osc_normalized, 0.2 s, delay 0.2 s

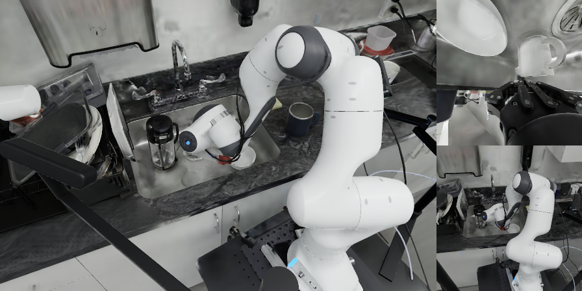R 588 -47 115, 44 -71 -55, 83 56 -5, 4. Camera -153 403 997, 57 -32 -75, -49 -87 0

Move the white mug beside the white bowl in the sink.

[0.017, -0.028, -0.006, -0.031, -0.014, -0.057, 1.00]
